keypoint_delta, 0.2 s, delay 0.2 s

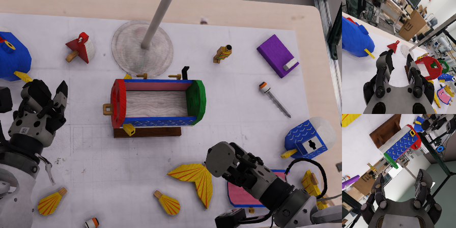R 288 687 149, -63 38 68, -70 -66 -27, 90. L -21 740 257, 29 15 95, 79 -59 -14, 33. Camera 852, 26 92 28, 96 -27 0

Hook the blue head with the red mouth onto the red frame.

R500500500503503501497497499 L519503499436520522430528489
